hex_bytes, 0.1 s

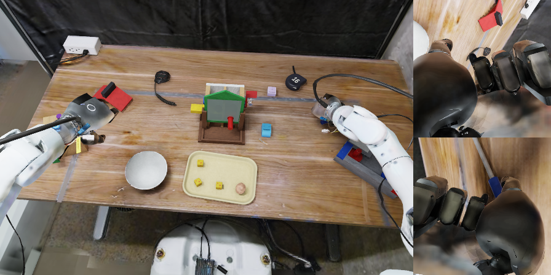R 454 878 609, 47 87 18, 35 0 -94, 36, tips 3 -134 244, 3 -180 244, 13 -139 144, 30 -147 140, 45 -146 122. L -280 660 427, -20 93 30, 23 -26 94, 35, tips -41 136 239, -41 180 239, -17 145 149, 0 151 138, 18 158 128. Camera 900, 0 86 52, 100 0 0

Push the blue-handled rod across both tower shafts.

7F780480F8008008009938008008008008008008008008008008008008008008008008008008008008009A4800800800800800800800800800800800800800800800
